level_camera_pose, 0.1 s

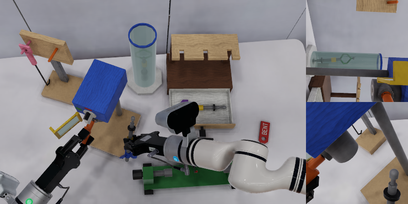R -54 797 238, -71 63 31, 68 48 56, 15. L -152 711 217, 60 -3 80, -9 -99 4, 32. Camera 914, 0 92 39, 100 0 0
R486699309429563531568548556015 L462678304560497580491401504032

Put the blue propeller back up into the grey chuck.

R484701311427560532562540568001 L462678304560497580491401504021
